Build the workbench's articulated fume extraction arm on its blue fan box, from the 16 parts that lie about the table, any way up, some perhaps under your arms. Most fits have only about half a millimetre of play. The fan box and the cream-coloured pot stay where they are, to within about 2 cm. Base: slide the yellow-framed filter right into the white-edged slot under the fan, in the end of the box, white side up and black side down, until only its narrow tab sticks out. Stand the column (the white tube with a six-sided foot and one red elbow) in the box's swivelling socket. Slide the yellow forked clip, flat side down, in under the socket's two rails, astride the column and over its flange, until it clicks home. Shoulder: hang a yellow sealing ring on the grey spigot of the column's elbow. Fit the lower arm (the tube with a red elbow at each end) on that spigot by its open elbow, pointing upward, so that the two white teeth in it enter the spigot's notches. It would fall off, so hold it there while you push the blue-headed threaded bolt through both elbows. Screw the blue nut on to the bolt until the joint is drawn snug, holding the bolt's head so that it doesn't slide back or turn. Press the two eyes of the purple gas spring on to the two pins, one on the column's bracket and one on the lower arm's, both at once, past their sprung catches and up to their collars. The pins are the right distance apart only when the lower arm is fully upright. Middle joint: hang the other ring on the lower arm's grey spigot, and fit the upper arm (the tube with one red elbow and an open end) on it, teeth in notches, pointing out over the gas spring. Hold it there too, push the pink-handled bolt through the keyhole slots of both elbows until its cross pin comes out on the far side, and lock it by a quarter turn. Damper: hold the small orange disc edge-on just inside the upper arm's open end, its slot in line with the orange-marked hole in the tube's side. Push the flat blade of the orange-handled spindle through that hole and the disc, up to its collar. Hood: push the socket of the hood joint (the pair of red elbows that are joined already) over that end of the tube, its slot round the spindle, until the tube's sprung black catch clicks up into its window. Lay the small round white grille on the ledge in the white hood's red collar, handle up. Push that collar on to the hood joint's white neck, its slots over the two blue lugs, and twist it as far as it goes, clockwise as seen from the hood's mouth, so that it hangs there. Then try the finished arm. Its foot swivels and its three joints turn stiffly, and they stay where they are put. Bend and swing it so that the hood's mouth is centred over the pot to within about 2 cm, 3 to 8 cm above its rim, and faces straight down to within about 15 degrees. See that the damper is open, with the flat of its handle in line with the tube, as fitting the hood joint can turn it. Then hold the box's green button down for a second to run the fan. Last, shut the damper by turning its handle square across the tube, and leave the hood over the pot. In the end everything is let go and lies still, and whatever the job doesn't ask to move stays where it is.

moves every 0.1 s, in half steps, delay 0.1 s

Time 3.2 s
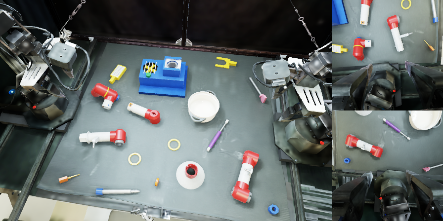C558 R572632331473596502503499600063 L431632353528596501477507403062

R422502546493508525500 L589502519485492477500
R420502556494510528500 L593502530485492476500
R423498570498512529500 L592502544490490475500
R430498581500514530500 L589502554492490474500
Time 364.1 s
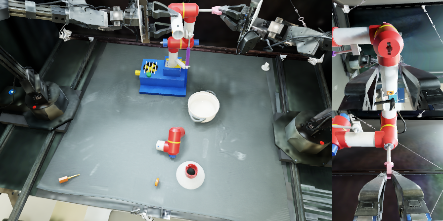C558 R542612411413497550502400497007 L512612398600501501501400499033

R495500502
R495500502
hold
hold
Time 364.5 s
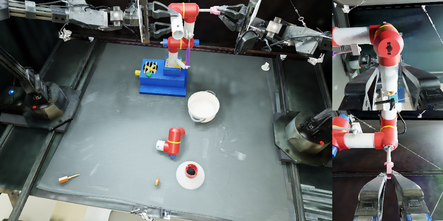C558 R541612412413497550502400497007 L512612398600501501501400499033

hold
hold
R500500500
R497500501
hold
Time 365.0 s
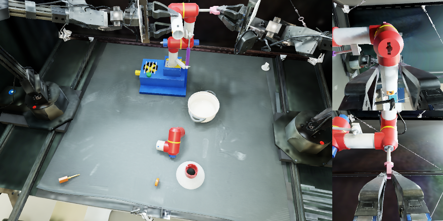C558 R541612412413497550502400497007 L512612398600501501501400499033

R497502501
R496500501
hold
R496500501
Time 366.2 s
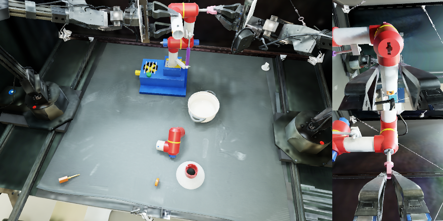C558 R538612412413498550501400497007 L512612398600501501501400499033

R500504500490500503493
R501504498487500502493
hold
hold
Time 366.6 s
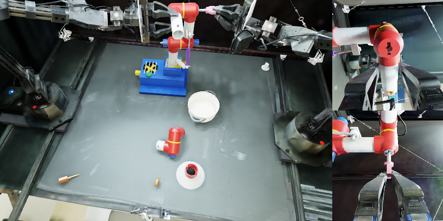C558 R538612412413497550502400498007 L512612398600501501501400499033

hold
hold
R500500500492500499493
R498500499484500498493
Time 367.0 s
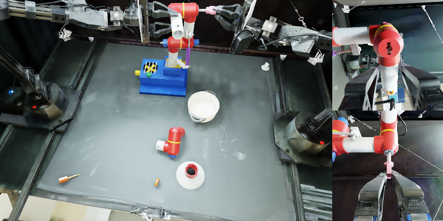C558 R538612412413498550502400499007 L512612398600501501501400499033

R496500499504500499493
R496500499528500499493
R496502501515500501493
R498500499492500504493
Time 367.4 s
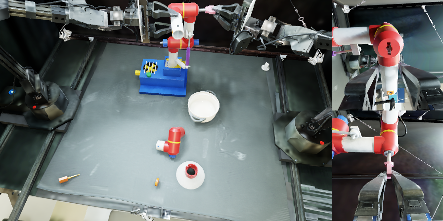C558 R537612412413496549501400494007 L512612398600501501501400499033

R498500499489498502493
hold
hold
hold
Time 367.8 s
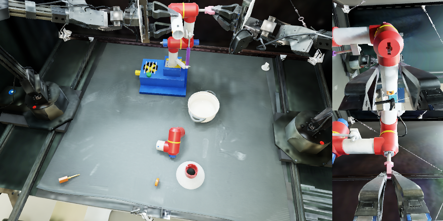C558 R537612412413497549502400498007 L512612398600501501501400499033

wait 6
R498500499
R496500499
R494498500
R492496499
R490498498
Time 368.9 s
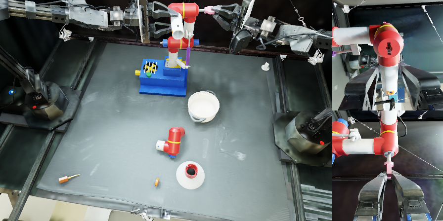C558 R536612412413497549502400498007 L512612398600501501501400499033

R492498497
R492498499
R490498498
R490500498
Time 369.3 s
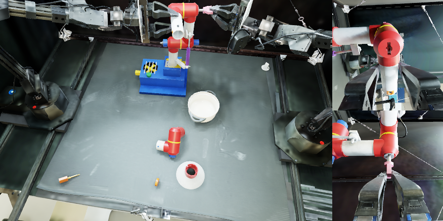C558 R535612412413497549502400498007 L512612398600501501501400499033

R492498499
R494500498
R494498498
hold
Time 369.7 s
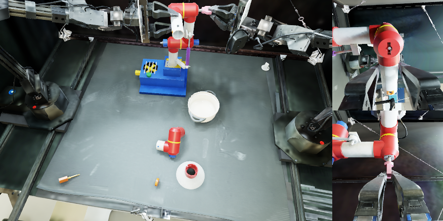C558 R534612412413497549502400498007 L512611398600501501501400499033

hold
hold
hold
hold
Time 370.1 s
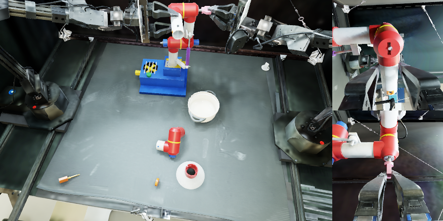C558 R534612412413497549502400498007 L512611398600501501501400499033

hold
hold
R494502500
R489500500
R490498498
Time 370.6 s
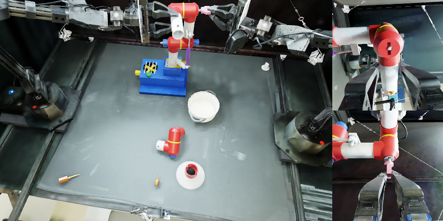C558 R533612412413497549502400498007 L512611398600501501501400499033

R492500499
R494500500
R492498499
R492498499
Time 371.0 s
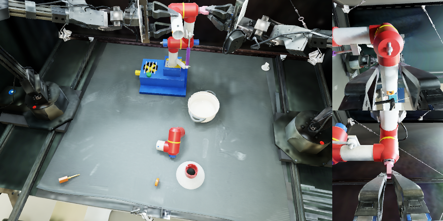C558 R532612412413497549502400498007 L512611398600501501501400499033

R496500499
hold
hold
hold
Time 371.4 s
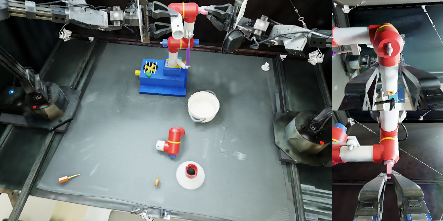C558 R531612412413497549502400498007 L512611398600501501501400499033

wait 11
R498500499484500498494
R498498499467500498494
R498500499458498498494
R498500499459498496494
R498500499462498495493
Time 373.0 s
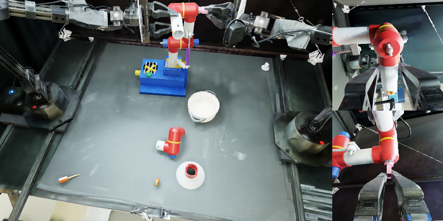C558 R531612412413507548503402520007 L512611398600501501501400499033

R500500500462498495493
R498500499462498495493
R498500499462498495493
R500498500462496495493
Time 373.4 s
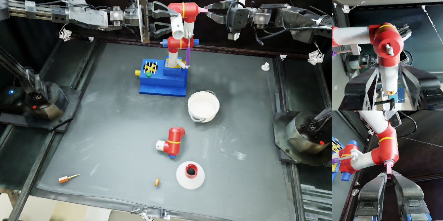C558 R531612412413521544502411546007 L512611398600501501501400499033

R501498498459496496493
R501498498459496496493
R499498497459496496493
R498498499459498496493
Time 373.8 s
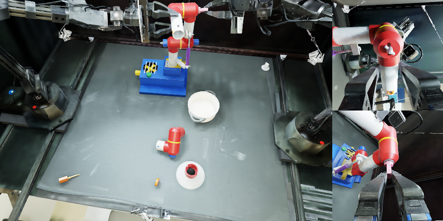C558 R531612412412534534500430571007 L512611398600501501501400499033

R499498497458498498493
R499498497458498498493
R498498499456498499493
R498498499456498499493
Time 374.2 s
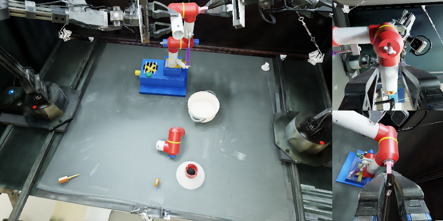C558 R531612412413542524499449586007 L512611398600501501501400499033

R499498497456498499493
R497498497456498499493
R496498499456498499493
R498498499456498499493
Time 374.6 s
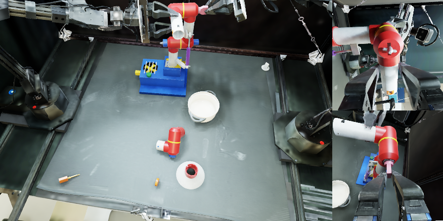C558 R531612412413548510497475597007 L512611398600501501501400499033

R498498499456498499493
R498498499472498501493
R498500499489500502493
hold
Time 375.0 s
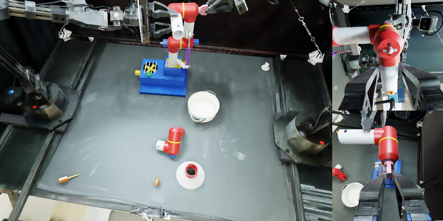C558 R531612412413550498496497600007 L512611398600501501501400499033

hold
hold
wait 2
R498500499497500501518 L499500502500498500517
R498498499500500500518 L499500502500498500517
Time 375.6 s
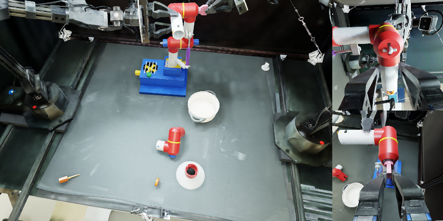C558 R531612412413549498496498600009 L512612398600501501501400499034

R499500497500500500513 L498500499500500500513
R505500504
R508500507 L499498504
R508500507 L499496504
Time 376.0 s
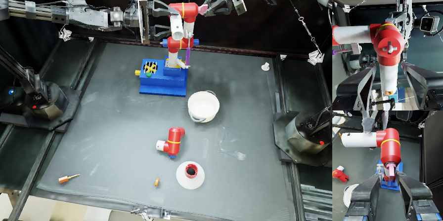C558 R530612410413549496495498600023 L512612397600502501502400499048

R507498505 L499496502
R507498505 L499496504
R503500503 L499496502
R516488502 L482496502
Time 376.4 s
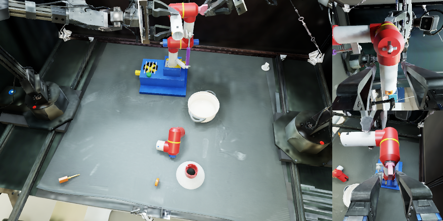C558 R531612411413549497496498600023 L512612397600502501502400500048

R530482500 L465498502
R545470504 L444498501
R552462504 L432496499
R512448509515498512500 L452512468499502508500
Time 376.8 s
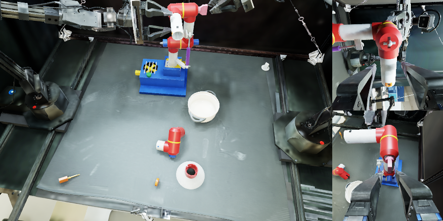C558 R536610411413549497496499600023 L505612397600502501502400500048

R467438514526498522500 L476528438498506516500
R429430515535498532500 L490540416499510521500
R410422512538498537500 L493540413499510519500
R399412514541502540500 L487544412501510522500
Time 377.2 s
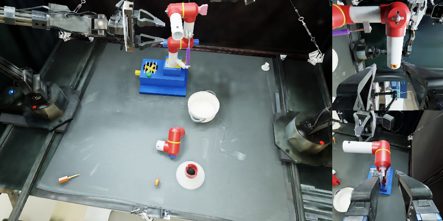C558 R532600415407538504497483599023 L501616387599510498510401501048

R396406517542506543500 L483550411500510523500
R394400517544512544500 L470558400502512529500
R395398515543518545500 L460564392503514533500
R395404513539528540500 L446568391507514534500
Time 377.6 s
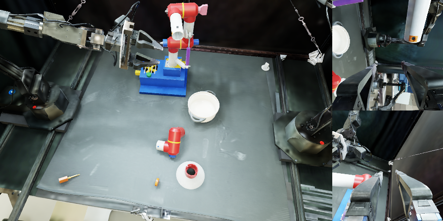C558 R515584418402511516510456589023 L497625371596525491525403500048

R398410512534536536500 L437570392509516535500
R403438503523542523500 L427572401513516535500
R410466495515544512500 L419572407515516535500
R418506481504542495500 L414572415517516534500
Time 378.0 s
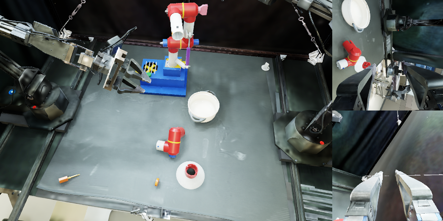C558 R496571421410487541540441570023 L484638350587547484546412490048

R423534466495540483500 L412574421519518535500
R431558445492534469500 L411572427524518534500
R440568431495530462500 L412570432528520534500
R450580416490518458500 L411568434533520533500
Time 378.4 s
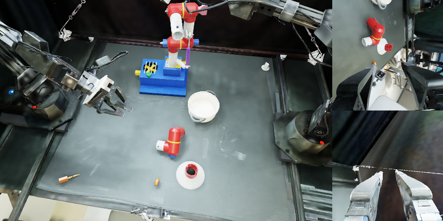C558 R485579416420500559545436562023 L470648337575563481559423477048

R457586408489508454500 L414568439535520532500
R473552439491502471500 L447540459523514519500
R486518469495500490500 L478516484510506508500
R496492492
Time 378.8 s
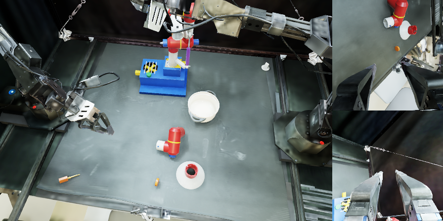C558 R478593403426523563533431564023 L457658328562577484566438458048

R499484497
R498484499
R498486499
R498486499 L504498499
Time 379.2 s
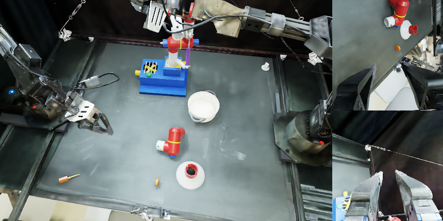C558 R478593403426523563533431564023 L456658328562577485567438458048

R498492499
R499496497
hold
hold
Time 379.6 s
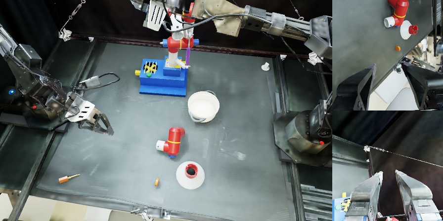C558 R478592403426522563533430563023 L457658328562577485567439458048

hold
R492534463496498482500 L470516478514508507500
R485568431492494463500 L438538459529514515500
R480590397487488453500 L416546438538522518500
